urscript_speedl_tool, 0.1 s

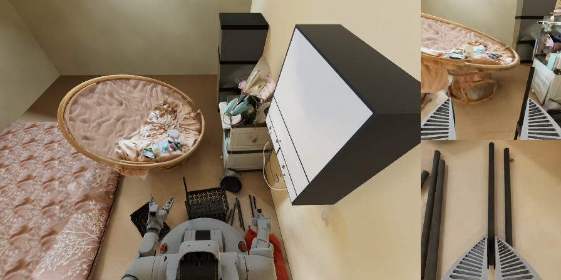R 389 1630 485, -1 94 35, 100 0 3, 10. L -288 1101 461, -1 39 92, 100 0 2, 119. Camera 1652, 1 76 65, 100 -1 0

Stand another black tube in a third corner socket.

speedl(in_tool([0.033, 0.001, -0.055, 0.00, 0.00, 0.00]), a=5) # right
rq_move(255) # right
speedl(in_tool([0.000, 0.000, 0.000, 0.00, 0.00, 0.00]), a=5) # left
rq_move(2) # left
